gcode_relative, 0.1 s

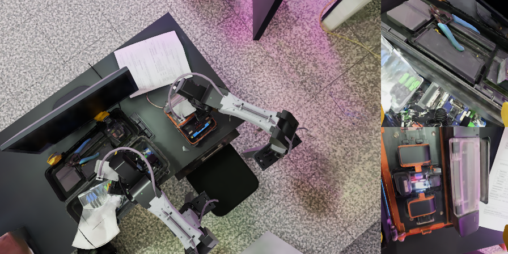R 360 -35 163, 26 16 -95, 96 0 27, 94. L 305 335 259, 47 43 -77, 67 -74 0, 93. Camera 168 108 1429, 9 -7 -99, -59 -81 0

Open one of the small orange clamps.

T1 G91 G1 X0.1 Y0.0 Z-3.5
T2 G91 G1 X0.0 Y0.0 Z0.0 A0.0 B0.0 C0.0 S94.0
